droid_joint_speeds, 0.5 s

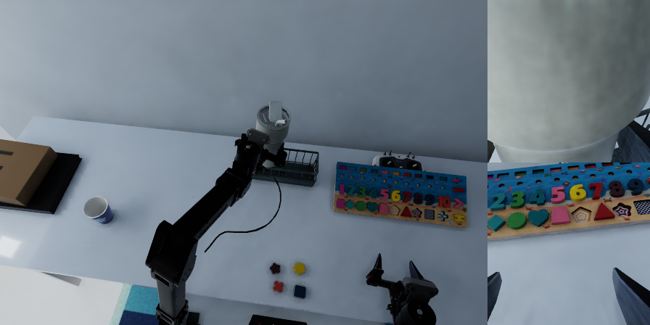R joints -2 0 2 -13 4 3, 234 -315 71, 98 -7 -20, -8 -100 -4, 88. L joints -24 105 80 11 1 -2, 529 88 197, 90 -37 -25, -38 -93 2, 82. Camera -44 92 939, 54 8 -84, 14 -99 0

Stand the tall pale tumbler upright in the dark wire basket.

[0.00, 0.00, 0.00, 0.00, 0.00, 0.00, 0.00, 0.00, 0.01, -0.01, 0.02, 0.01, 0.01, 0.25]
